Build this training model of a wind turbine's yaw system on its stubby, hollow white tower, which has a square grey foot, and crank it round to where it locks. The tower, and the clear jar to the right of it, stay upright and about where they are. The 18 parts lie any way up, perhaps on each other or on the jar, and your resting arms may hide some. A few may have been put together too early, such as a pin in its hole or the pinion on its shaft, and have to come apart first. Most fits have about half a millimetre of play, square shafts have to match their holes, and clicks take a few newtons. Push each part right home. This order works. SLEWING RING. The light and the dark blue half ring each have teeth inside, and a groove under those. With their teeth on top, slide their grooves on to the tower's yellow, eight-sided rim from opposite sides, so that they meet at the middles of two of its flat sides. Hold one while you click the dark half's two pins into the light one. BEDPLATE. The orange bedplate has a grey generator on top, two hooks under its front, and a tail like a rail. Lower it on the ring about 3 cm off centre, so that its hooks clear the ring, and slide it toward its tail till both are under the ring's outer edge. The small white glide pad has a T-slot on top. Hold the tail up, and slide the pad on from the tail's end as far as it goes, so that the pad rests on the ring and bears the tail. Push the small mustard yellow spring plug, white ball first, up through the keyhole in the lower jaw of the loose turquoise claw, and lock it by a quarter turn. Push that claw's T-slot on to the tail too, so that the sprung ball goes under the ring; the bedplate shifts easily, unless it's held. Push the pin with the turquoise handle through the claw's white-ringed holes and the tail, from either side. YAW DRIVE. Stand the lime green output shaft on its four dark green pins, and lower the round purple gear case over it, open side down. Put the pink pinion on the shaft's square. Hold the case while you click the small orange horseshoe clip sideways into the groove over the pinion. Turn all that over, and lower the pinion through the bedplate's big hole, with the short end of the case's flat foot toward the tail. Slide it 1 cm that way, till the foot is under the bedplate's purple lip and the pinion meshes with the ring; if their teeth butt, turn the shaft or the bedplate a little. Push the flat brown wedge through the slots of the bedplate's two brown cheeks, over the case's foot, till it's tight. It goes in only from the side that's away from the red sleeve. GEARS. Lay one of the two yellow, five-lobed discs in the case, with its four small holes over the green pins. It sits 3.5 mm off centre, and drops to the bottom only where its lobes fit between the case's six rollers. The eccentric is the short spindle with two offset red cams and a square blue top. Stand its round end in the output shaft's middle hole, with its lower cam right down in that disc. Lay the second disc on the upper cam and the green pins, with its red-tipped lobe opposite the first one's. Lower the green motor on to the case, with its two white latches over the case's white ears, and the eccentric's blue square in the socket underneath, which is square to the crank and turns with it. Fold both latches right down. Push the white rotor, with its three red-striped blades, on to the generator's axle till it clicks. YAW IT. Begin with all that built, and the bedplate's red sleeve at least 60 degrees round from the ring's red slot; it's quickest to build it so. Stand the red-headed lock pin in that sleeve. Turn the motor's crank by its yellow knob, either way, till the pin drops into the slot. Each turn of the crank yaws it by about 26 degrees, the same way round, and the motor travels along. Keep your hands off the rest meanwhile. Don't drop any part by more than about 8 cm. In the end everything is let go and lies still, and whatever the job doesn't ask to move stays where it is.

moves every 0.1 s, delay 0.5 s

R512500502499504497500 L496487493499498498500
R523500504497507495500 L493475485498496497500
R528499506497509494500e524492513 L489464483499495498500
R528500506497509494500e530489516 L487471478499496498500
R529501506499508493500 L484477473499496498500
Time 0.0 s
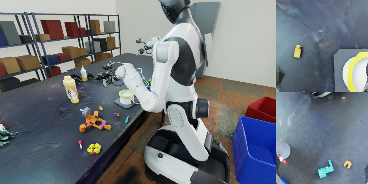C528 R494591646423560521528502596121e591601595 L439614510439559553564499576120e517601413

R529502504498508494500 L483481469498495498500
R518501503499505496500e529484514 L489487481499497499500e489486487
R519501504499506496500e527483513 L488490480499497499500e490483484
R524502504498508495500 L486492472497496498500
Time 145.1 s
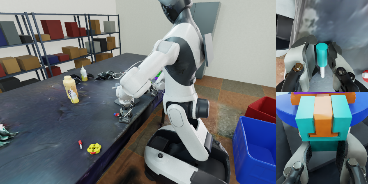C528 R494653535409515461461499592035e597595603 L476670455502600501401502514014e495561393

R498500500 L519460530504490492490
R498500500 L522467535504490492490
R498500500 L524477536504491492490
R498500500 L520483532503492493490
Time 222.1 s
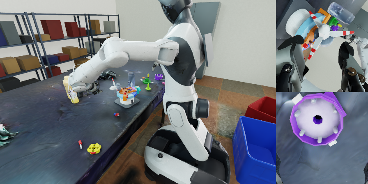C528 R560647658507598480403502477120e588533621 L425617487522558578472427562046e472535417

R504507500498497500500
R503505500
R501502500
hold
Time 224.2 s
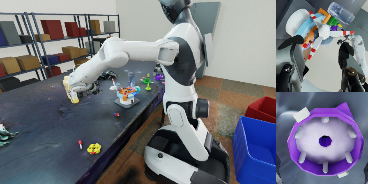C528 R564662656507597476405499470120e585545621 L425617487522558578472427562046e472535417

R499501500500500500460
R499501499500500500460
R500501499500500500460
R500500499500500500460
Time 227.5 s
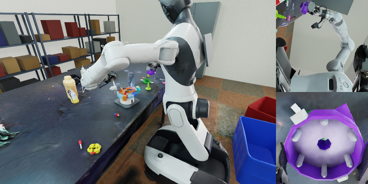C528 R534635621472593476417464457101e606522619 L445595511536516592479405525088e473539414

R477490472502497508490e499506502
R476489472501498508490
R476489472501498508490
R476489472502497508490
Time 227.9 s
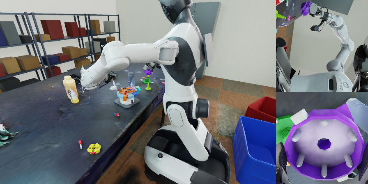C528 R524630610462589476423455454101e608522618 L445595511536516592479405525088e473539414

R477490471502497508490
R477490471502497508490
R477491472502497508490
R476490472502498508490
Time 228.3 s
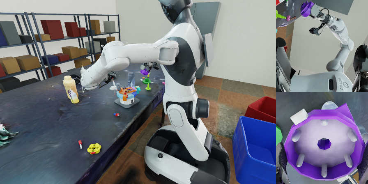C528 R514626599452585478430448451101e606523619 L445595511536516592479405525088e473539414

R476490471503498507490
R477490471503497507490e480507501
R477490471502497508490e480509501
R476491472502498508490
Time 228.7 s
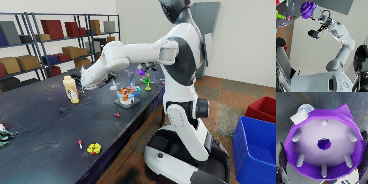C528 R505622588443580479438442447101e601523619 L445595511536516592479405525088e473539414

R476491471503498508490
R476490470503498508490
R477490470503498507490
R477490471503498507490
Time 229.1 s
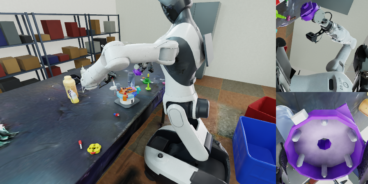C528 R495618577436574480446438443101e592524619 L445595511536516592479405525088e473539414

R476490472503498508490e474510493
R475490472503498508490e474512493
R476490472503498508490
R476489471503499508490
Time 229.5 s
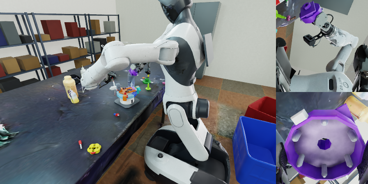C528 R485614566428567482454435439101e582526617 L445595511536516592479405525088e473539414

R475489472503499508490
R475489472503499508490
R475489473504499508490
R476489472504499507490
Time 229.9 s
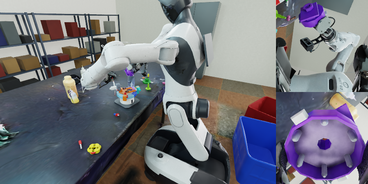C528 R477611557422561483462433436101e572528615 L445595511536516592479405525088e473539414

R478489474504499507490e478512484
R485492483502500505490e487511491
R487494486501500504490
R487494488502500504490
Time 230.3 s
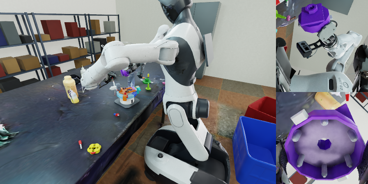C528 R467606544415551485471433432101e559531608 L445595511536516592479405525088e473539414

R488493488502500504490
R490494490502500503490
R491495492
R492495494501500502490
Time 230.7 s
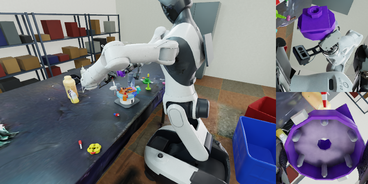C528 R460602536412545487477434429101e551534602 L445595511536516592479405525088e473539414

R493496496
R494496495501500502490
R494496495501500503490
R494496495
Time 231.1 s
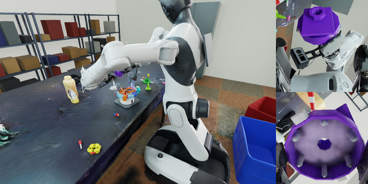C528 R456600531410542487480435427101e547535598 L445595511536516592479405525088e473539414

R495497498
R497498500
R498499500
hold
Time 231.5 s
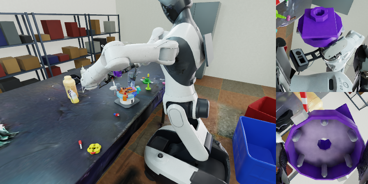C528 R454599529409540488481435426101e546535596 L445595511536516592479405525088e473539414

R498499501
R498498501
hold
hold
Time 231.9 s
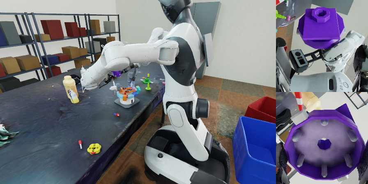C528 R453599528409539488482435426101e545535595 L445595511536516592479405525088e473539414

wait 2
L501501506
L503502512499501500500
L506502515
L506502515
L505502513
L505501510
L504501508
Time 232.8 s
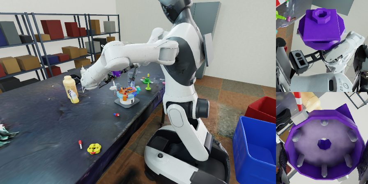C528 R452599528409539488482435426101e545536595 L445595512536516592479405525088e473539415

L504501508
L503500506
L503500505
L502500506
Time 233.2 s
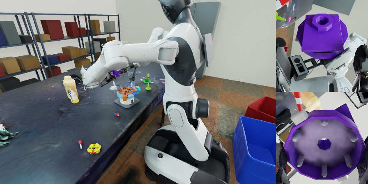C528 R452598528409539488482435426101e545535595 L447596517537517591480406526088e471539417

L503500506
L502500505
L501500503500500500460
L501500502500500500460
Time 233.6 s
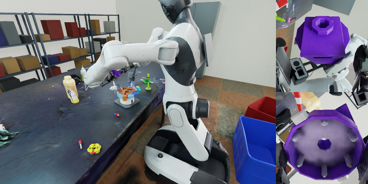C528 R452598528409539488482435426101e545535595 L448597519537517591480406526088e471539418

L501499501500500500460
L501500500500500500460
L501500500500500500460
L501500500500500500460
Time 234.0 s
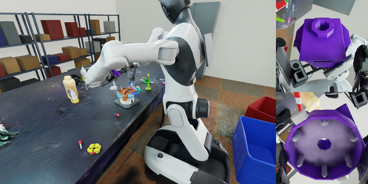C528 R452598528409539488482435426101e545535595 L448597521537517591480406526088e470539419

hold
hold
hold
hold
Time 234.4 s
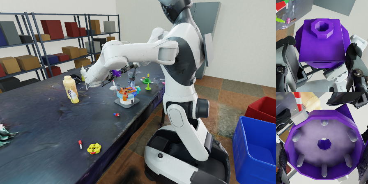C528 R452599528409539488482435426101e545535595 L448597521536517592480406526065e470539419

R500500500500500500514
R500500500500500500512
R500500500500500500510
L498499500
L498499500
L498499501
hold
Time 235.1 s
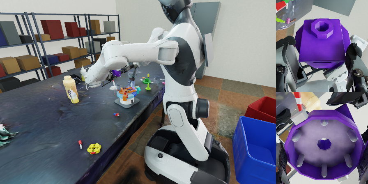C528 R452598528409539488482435426106e545535595 L449597521537517591479406526065e470539419

R507498501
R514495502
R525491504 L495492512502500507490
R531487505 L490485523504500513490
R525489504 L492485522504500512490
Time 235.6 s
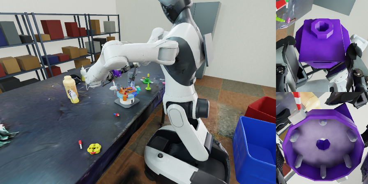C528 R452598528409539488482435426111e545535595 L449597521537517591479406526065e470539419

R525495509503499496460 L502494521503500511490
R530500515506498491460 L511500524503500512490
R532501517506498490470 L517501526504501511490
R529503520506498490489e525489517 L519503523504500511490e498503505
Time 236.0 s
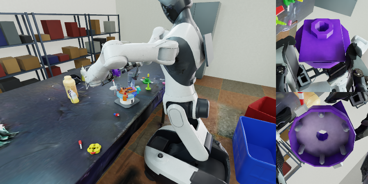C528 R459596529408539488482435426111e548533598 L447596524535518592485404525065e470538420

R529508522507497490500e527492517 L521507522503500512490e499504503
R527508522506497490500 L523506521503500511490
R527510523506497490500 L523507520503501511490
R526511524506497490500 L525509519503501512490
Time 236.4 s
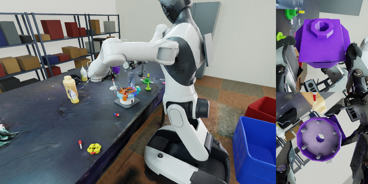C528 R470594533412546489479441422077e554528603 L448593533531519593502402520065e469536424

R526512524506497490500 L524510519502500512490
R526512524506497490500 L526510518502501511490
R526512525506497490500 L526510517502501511490e498508508
R525513525506497490500 L525511516502501511490e498510508
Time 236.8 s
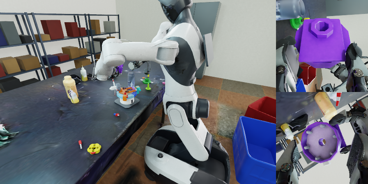C528 R482598541421560490474452416070e564523609 L454595542526521594520403516065e468537426

R525513525506496489500 L526511516502500511490
R526514525505496489500 L527511516502500512490
R524513525505497490500 L528511515502501511490
R525514524505496490500 L527513514502501511490
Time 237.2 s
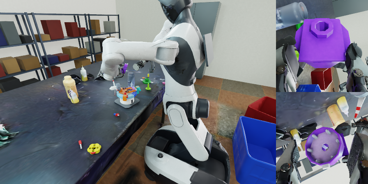C528 R492603550431572492473463411070e574518612 L463599550522522595537408513065e467537431

R525514524505496489500 L527514514501501512490
R525514525504496489500 L527514513501501511490
R523514525504496490500 L527513513501501511490e499515514
R524515526504496489500 L528515512501501512490e500517514
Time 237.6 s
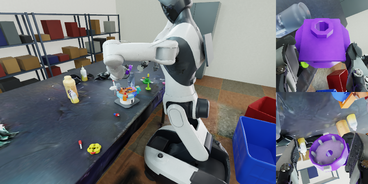C528 R503609560443582494474475407070e582514613 L472603557517523596553416510065e466540435

R524516525504496489500 L528513512501501511490
R524516525504495489500 L528513512501501511490
R525516525504495489500 L528514511501501512490
R524516525504495489500 L529515510500501512490
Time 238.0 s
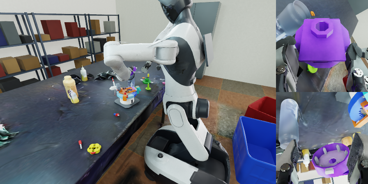C528 R513614569457590496478485404070e588509612 L481608563513524596568427509065e465543442

R524516524503495489500 L529516509500501511490
R524517525503495488500 L529515509501501512490e505518519
R524517525503496489500 L528516508500501512490e506519518
R525518524503495489500 L527516508500501511490
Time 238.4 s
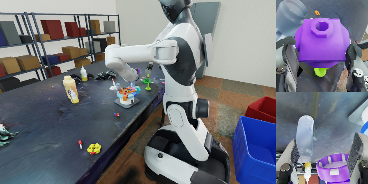C528 R522621578471596498483493402070e589506610 L490613568509525597580441508065e465548449

R526518523502495488500 L527515507500501512490
R525518523502495488500 L527517506500501512490
R525518523502495488500 L528518504500501512490
R526519523502495487500 L528518502499501512490
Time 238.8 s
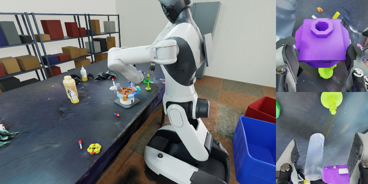C528 R532627588486599501490499400070e587504608 L500619572504526597590456507065e466554458

R526519522501495488500e487512504 L528518501499501512490
R525520522501495488500e487515505 L526518498500501512490
R526521521500495488500 L526520495499502512490e513520512
R525520521500495488500 L526520493499502512490
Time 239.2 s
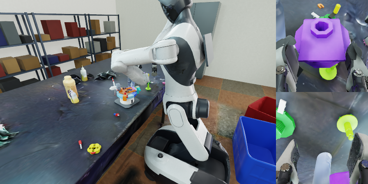C528 R541634597502600503498503400070e582505607 L510625575500526597596473507065e470560466

R526520521500495487500 L516512495499500506490
R525521521500495487500 L508505498
R524520519500495489500
R516514512500497493500
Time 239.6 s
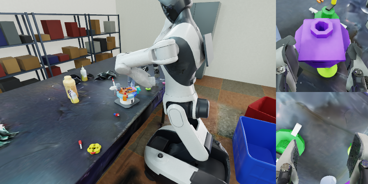C528 R550641606518598506507505400070e576509608 L519632575496526596599492507065e474566474

R513512508500498494500
R512512507500498494500
R513512506500498494500
R511510505500498494500
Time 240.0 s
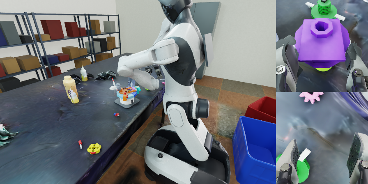C528 R559649614533594508515503401070e570516609 L524636574494527596600499506065e477570476

R509509504499498495500
R507507503499499497500
R507506503500499497500
R507506503500499497500e490506496
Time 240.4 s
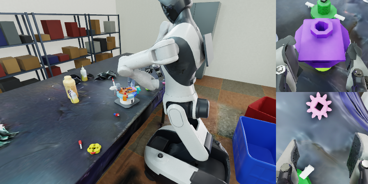C528 R564654618540591509519501402070e566521609 L524636574494527596600499506065e477570477

R507506503500499497500e490506495
R506505503500499497500
R504503501
R503501500
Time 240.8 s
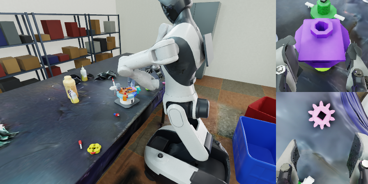C528 R566657620544589509521500402070e564525609 L525636574494527596600499506065e477570477

R502500499
R502500499
hold
hold
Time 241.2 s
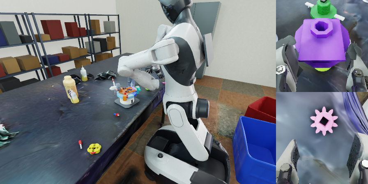C528 R568659621547588510522499403070e561527608 L525636574494527596600499506065e477570477

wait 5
R503505501 L500505500
R506510502 L501509500
R511520503 L501512499
R515526504 L501512499
R513520502 L500512499
R507511501 L501511499
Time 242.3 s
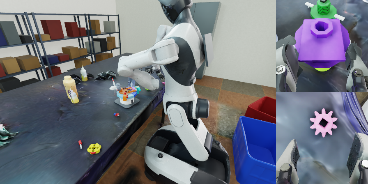C528 R569659621548587510522499403070e561528608 L524636574494527596600499506065e477571477

R501505502e494503496 L501512499
R501503502e493501496 L501512499
R500501502 L500512499
L500512499
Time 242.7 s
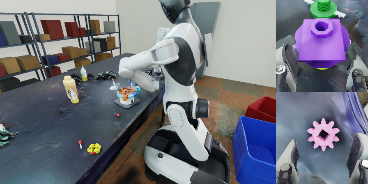C528 R573666622548587510522498403070e560533609 L525640574494527596600499506065e479573477

R499500500500500501460 L500513499
R499500500500500501460 L500513499
R499500501500500500460 L500512499
R499500501500500500460 L501512499
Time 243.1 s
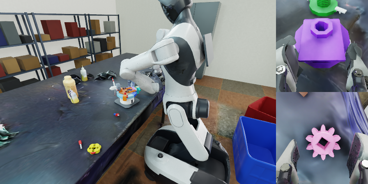C528 R575669622548587510522498403070e559535609 L525644574494527596600499506065e481576477

R499500500500500500460 L501513499
R500500499500500500460 L501513499
L500508499
Re495500496 L500508500
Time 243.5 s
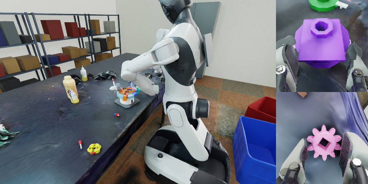C528 R575669622548587510522498403046e559535608 L524649574494527596600499506065e483579477

Re495500496 L500508500
L501509499
L501508499
L501508499
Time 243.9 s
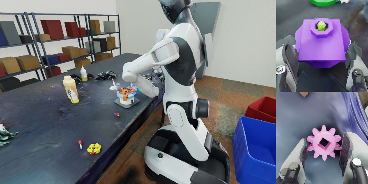C528 R575669622548587510522499403046e559535608 L525653574494527596600499507065e485581477

L500508499e504507495
L501507499e503506495
L499504499
L499501499
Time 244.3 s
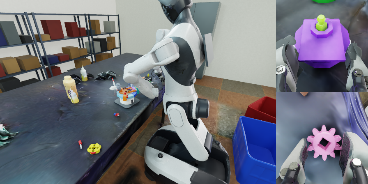C528 R575669622548587510522499403046e558535608 L524656574494527596600499507065e486583477

hold
hold
hold
hold
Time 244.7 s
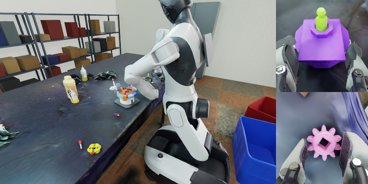C528 R575669622548587510522499403046e558535608 L525659574494527596600499506065e487585476

R500496500 L499501500
R500492500 L499502500
R499485501
R499479502
R495474500501507503490
R492472497502514505490
R488474493502518506490
R485477490502518506490
